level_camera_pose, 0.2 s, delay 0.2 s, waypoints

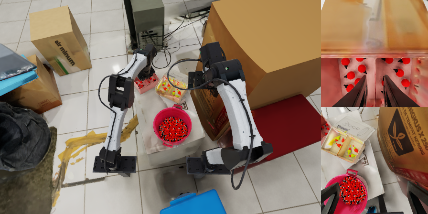R 170 610 438, 2 88 48, 100 0 -4, 98. L -113 869 667, -14 97 21, 84 0 54, 25. Camera 914, -2 88 47, 100 2 0
R543652360502588548600500496098 L472717417486597521584500554025

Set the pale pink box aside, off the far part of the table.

L472718417486597521583500555000
